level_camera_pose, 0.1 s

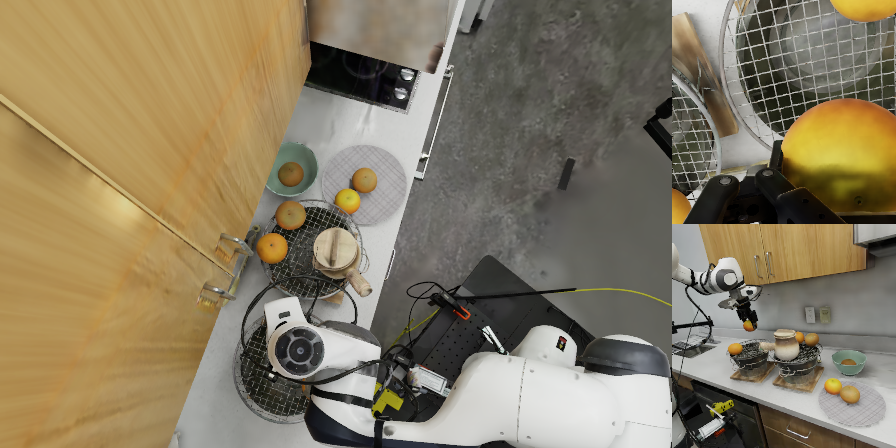R -111 1031 17, -17 99 3, -49 -6 -87, 73. Camera 1510, 0 96 27, 100 0 0
R472758254483599503451494413073

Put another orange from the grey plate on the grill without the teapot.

R467761247483599502449494414033
